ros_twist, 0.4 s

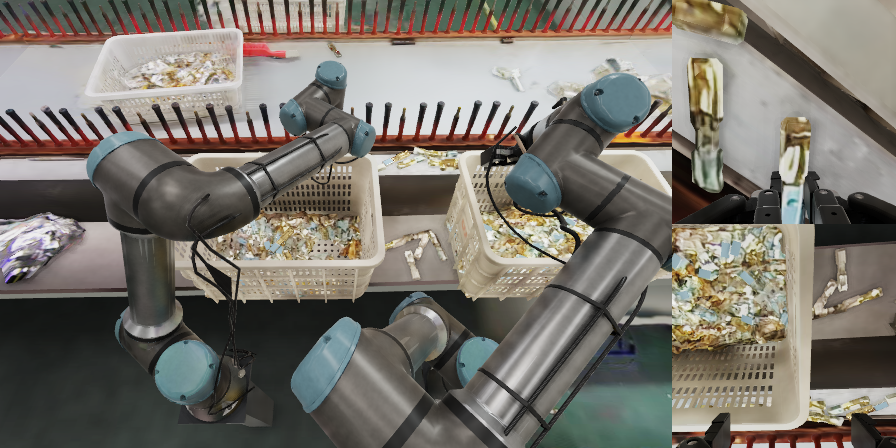R 366 -371 421, 47 -3 -88, 4 100 -1, 88. L 630 33 190, 11 10 -99, -62 79 1, 20. Camera -152 -1 977, 56 0 -83, -1 -100 0

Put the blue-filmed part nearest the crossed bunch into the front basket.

right_twist: {linear: {x: 0.000, y: 0.000, z: 0.000}, angular: {x: 0.00, y: 0.00, z: 0.00}}
right_gripper: {position: 0.088}
left_twist: {linear: {x: -0.018, y: 0.022, z: 0.085}, angular: {x: -0.04, y: 0.03, z: 0.14}}
left_gripper: {position: 0.000}
